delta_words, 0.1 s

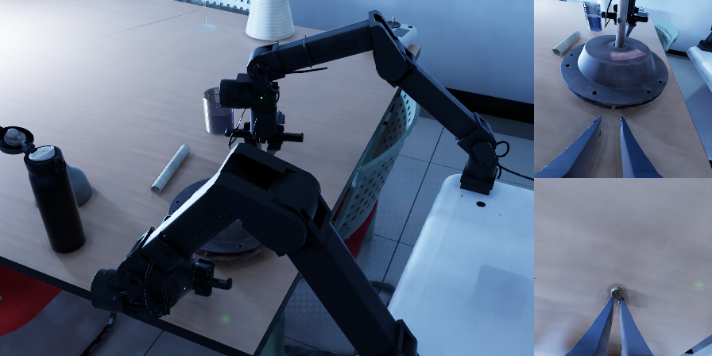R -5 721 1025, 2 100 -1, 99 -2 -17, 8. L -119 694 681, 27 45 85, 96 -4 -28, 26. Camera 734, 0 60 80, 100 0 0

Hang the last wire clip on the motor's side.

R right 1 down 5 tipright 1 close 8 L left 2 up 12 near 22 tipnear 2 cw 1 open 1
